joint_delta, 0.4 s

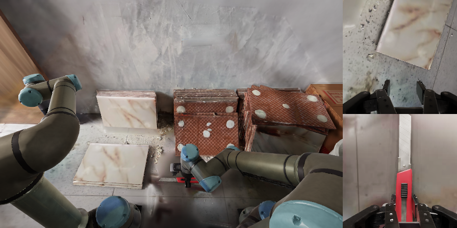R joints 126 -89 140 -142 -90 127, 201 6 16, 0 0 -100, 100 0 0, 29. L joints 120 -76 87 -85 -87 -78, 371 691 218, -28 -9 -96, -91 -29 29, 50. Camera -128 58 930, 67 4 -74, 4 -100 -3

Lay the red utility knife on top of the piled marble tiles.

R520477453570500520471 L500501498501500501499
